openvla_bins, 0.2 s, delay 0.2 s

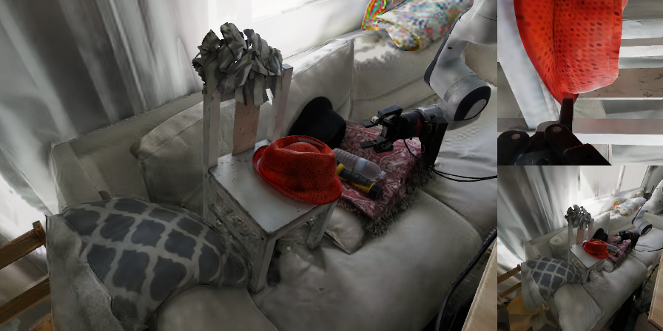R 325 -83 863, -96 23 -14, -10 -79 -61, 66. Camera 828, -6 -74 -67

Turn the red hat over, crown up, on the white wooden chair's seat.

128 128 128 128 128 128 191
